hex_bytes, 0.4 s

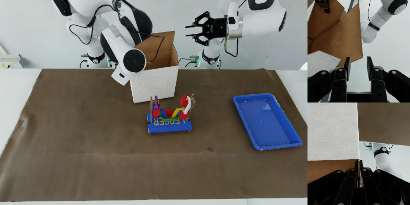R -110 625 661, -17 71 68, -98 -2 -21, 4. L 165 467 718, -86 37 36, -10 -80 59, 31. Camera 876, 2 82 58, 100 -2 0

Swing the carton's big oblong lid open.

8217D886A84F7F3860FFF7F78007F68057F97F3A3A
